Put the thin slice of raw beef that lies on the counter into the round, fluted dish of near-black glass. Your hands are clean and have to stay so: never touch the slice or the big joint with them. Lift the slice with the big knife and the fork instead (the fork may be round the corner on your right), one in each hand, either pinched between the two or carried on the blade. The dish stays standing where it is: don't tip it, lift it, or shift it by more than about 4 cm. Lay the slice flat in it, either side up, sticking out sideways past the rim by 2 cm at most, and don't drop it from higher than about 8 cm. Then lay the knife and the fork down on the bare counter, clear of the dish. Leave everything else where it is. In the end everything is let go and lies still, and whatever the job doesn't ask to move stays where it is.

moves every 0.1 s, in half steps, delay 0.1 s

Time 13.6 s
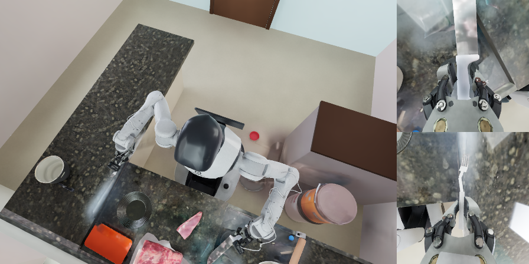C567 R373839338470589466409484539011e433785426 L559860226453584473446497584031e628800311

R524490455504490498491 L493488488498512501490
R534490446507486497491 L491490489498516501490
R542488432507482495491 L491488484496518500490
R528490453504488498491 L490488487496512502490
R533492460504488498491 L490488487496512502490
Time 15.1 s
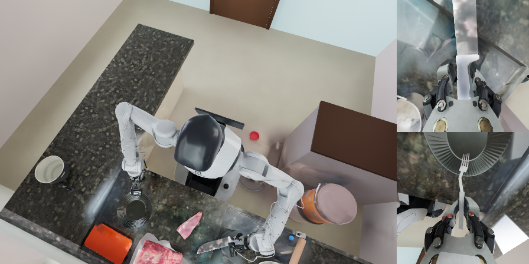C567 R411838307492597478400491499011e394769393 L553860222448585495488498599031e627794291

R564504462509482496491 L484492483498518501490e494480461
R564506462509482496491 L489492485497518499490
R563506460507484497491 L486490482496518502490
R564508462507484495491 L484492483499518503490
R542504476505488496491 L487492486499510503490e502464464
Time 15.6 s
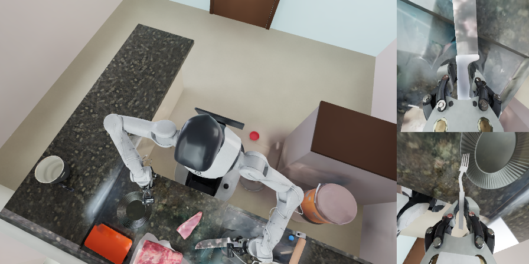C567 R426840298499599485401496485011e387762371 L551860219448585504503497600031e625789283

R539504474506488498491 L496492486497512499490
R553508466506488498491 L491494489497516499490
R565510459507484495491 L489492485497518499490
R544506475505488496491e507474430 L490490487498512501490
R543506473503488497491e511472430 L492492486498512501490
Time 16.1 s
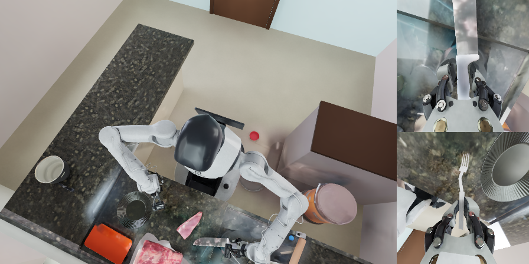C567 R437842292503599490403500475011e386758353 L550860218450586509513497599031e623779274

R551510467506486498491 L487494486498516501490
R563512460507484497491 L489492485497518499490
R545508472506490498491 L493488483496512500490
R545508472505490496491 L488492488496512502490
R556512467507488495491 L484494489499516503490
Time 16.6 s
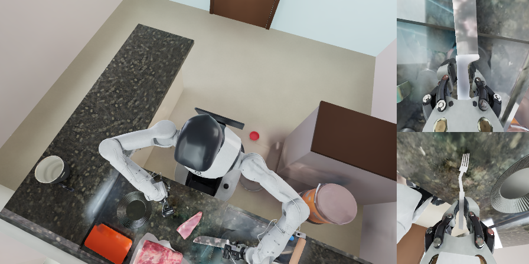C567 R450845284506600497407505465011e392755334 L549861216451586515526498597031e618770265

R563514464507484495491e540488420 L484494487500518500490
R547510473503488497491e534482442 L487492486497512499490
R534508477502492499491 L489492490498510501490
R534508479503494497491 L489494494499510503490
R535508481503492497491 L488494492499510503490
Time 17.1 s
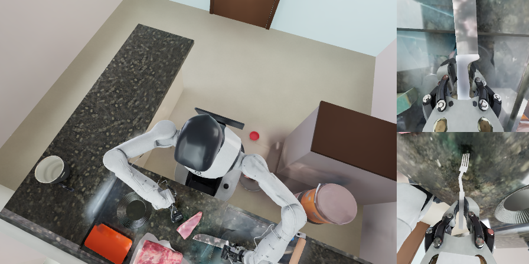C567 R461848278509600502410509457011e399753322 L547861214454587519535498594031e613765259

R528506484503494497491e525486467 L487494495501508502490
R523504488e523482473 L489494496
R514502487500496500491 L489494496498504501490
R515502489 L490494498499504503490
R516502491501496497491 L488494498499506503490e484482487
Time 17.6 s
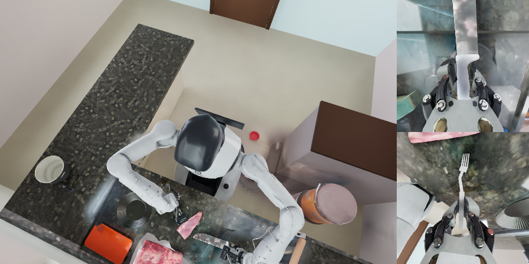C567 R465849276510599504412510453011e403751316 L547861213455587521539498592031e610763257

R517502493 L488494498e481478486
R514502492e517484484 L492492497
R515502494501498497491e519480483 L489492496501504502490
R506498493 L488492498
R504498494 L493496499e488484492
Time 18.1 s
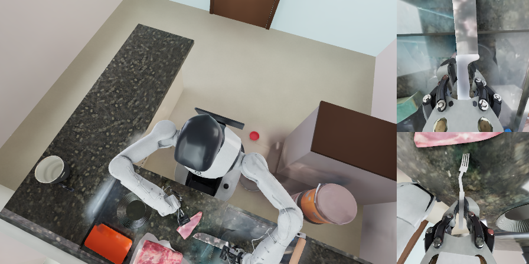C567 R467850275511599505413512452011e406750313 L546861213455587522541498591031e608761255

R503498497 L496496502e491484493
R504498498 L496496500
R504498500 L494496501
R504498500 L496498502
R504498498
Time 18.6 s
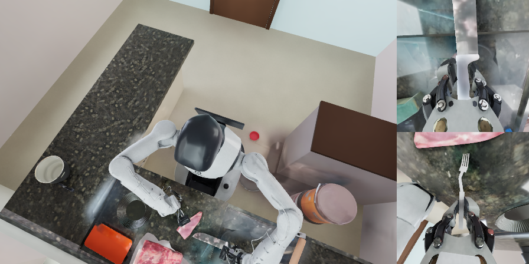C567 R467850275511599505413512452011e406750313 L546861213455587522541498591031e607760255

hold
hold
hold
hold
R500504496 L499508503496502502490
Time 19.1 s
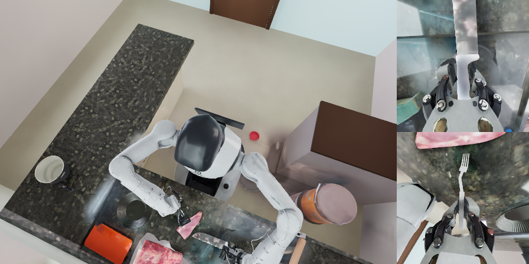C567 R468850274511599505413512452011e406750313 L546861213455587522541498591031e607760255

R499508494 L498514505492502501490
R501510493 L498520512
R503510492 L497520512
R505506491e516488487 L492516512e488490492
R505504491e518484486 L490514513e485486491
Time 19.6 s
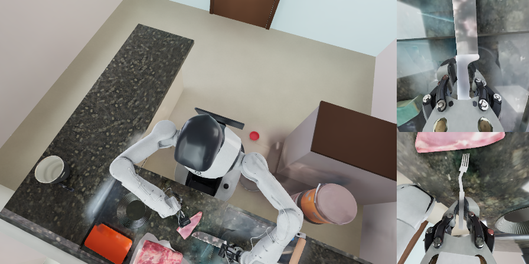C567 R469851273512599505413513452010e408750312 L543864215454587519541502591031e607760255

R501502491 L487508514
R499502494 L483506516
L479506518
R502502499 L479506518
L476504521
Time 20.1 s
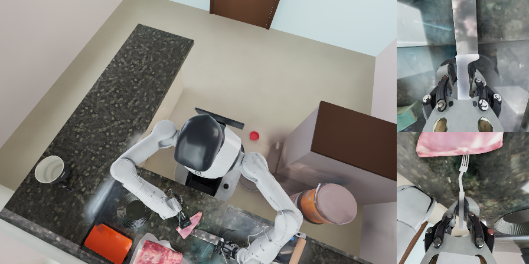C567 R469851271511599504413512452010e410748310 L539866218455587519542502591031e605758253

Re509488496 L473502523e488486492
Re509486496 L466500528e483486492
R496500500 L464500528
R498500501 L463502531
L463502531
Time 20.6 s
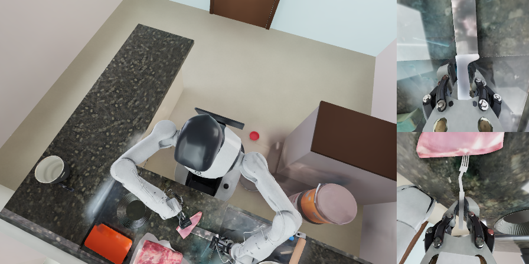C567 R469851271511599505413512452010e411747309 L531866224455587519541502591031e602757252

R500498500 L476498519
L475498517503502501490
R502496499 L475498517
R502496499 L474498520503502503490
L481500517
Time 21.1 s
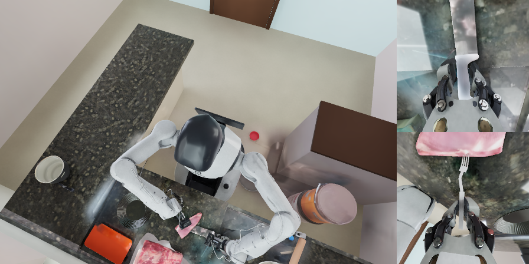C567 R469851271511599505413512452010e411746310 L525866229455587520542501591030e600757251

R501496502 L486500513
R501494502e506488499 L486500513
R501494502e506486499 L488500512
L489502509
R498498501 L489502509
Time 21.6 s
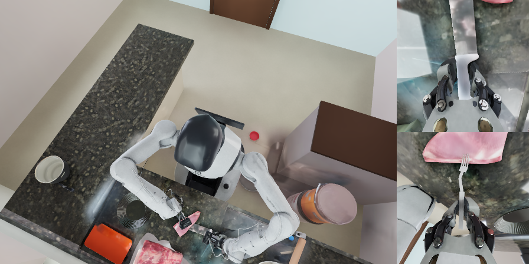C567 R469850271511599505413512452010e411745310 L523866231454586521542500591030e599757250

R500498500 L489502509
R501498502 L492500508
L495500504
Le492494497
hold
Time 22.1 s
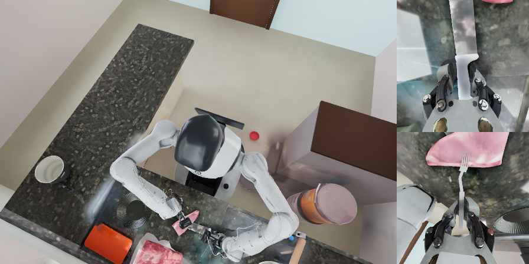C567 R469850271511599505413512452010e411745310 L521866232454586521542500591030e598757250

hold
hold
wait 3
R493496505
R488492512
R473496523
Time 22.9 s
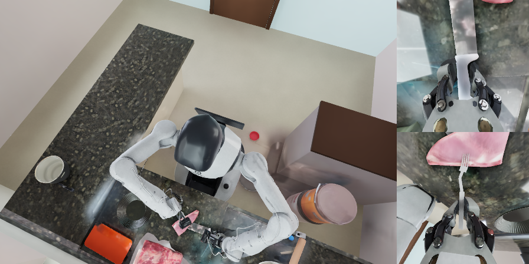C567 R467849273511599505413512452010e410744311 L521866232454586521542500591030e598756250

R461502532
R467510525
R480514515
R496512502
R507508495
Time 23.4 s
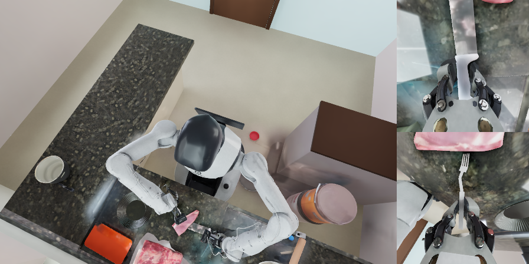C567 R462851277511599505413512452010e407744315 L521866232454586521542500591030e598756250

R515504485
R520500481
R520500481
R520500481
R517498484
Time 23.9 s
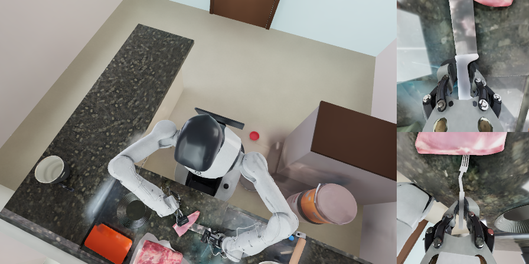C567 R466851273511599505413512452010e409745312 L521866232454586521542500591030e598756250

R510498489
R509500490
R510500489
R514498487
R514498487
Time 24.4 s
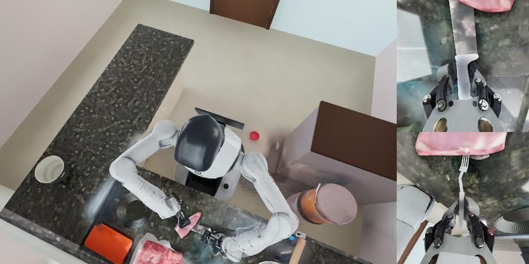C567 R468851272511599505413512452010e411745310 L521866232454586521542500591030e598756250

R509498492
R504500494
R503500497
hold
hold
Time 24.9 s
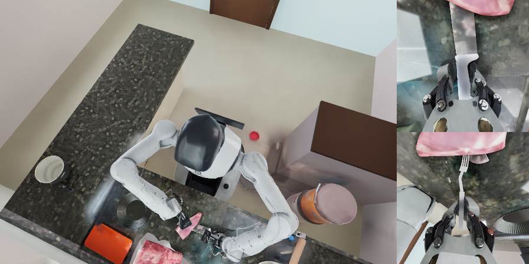C567 R469851270511599505413512452010e412745309 L521866232454586522542500591030e598756250

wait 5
R500498500 L500498500
R500494500 L499498498503500501490
R496486502 L497492499
R492478501 L495488498
R486474504 L493484499501500502490
R483472505 L492480501
R479470507 L490478502
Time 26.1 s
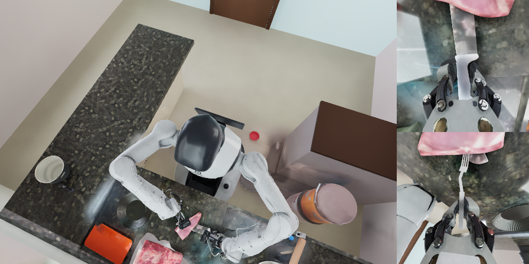C567 R467845271511599505413512452010e409742313 L519863232453586522542499591030e598755250

R477470508 L487476506499500503490
R464466511 L480472509500498504490
R451462517498498501491 L473470514
R438464518494498502491 L467470519501496502490
R433466522494498501491 L461470521500494500490
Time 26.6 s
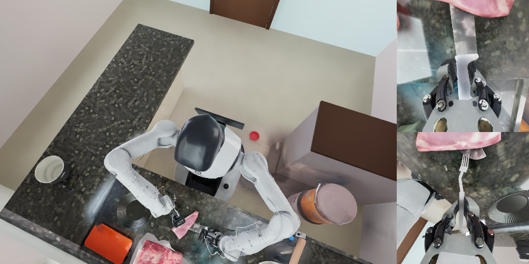C567 R458838274511599503414511451010e404738321 L514858235451585521540500592030e598753250

R445474519 L467476521
R443480518496500500491 L466478521501496502490
R435484521494498501491 L462480523500494500490
R444488517 L467484521500496500490
R446492517496500500491 L466484521499496503490
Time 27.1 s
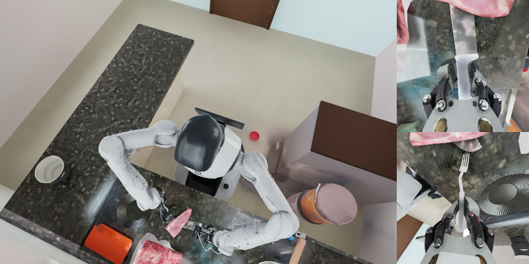C567 R443833278511599499414510449010e396736336 L505853241450585519535499594030e596751249

R436492519496498500491 L461486521498494501490
R447496518 L466488521
R446496517496500500491 L464490522500498500490e487510495
R443496518494498501491 L463492520500494500490e487514495
R442496516 L460490528503496501490
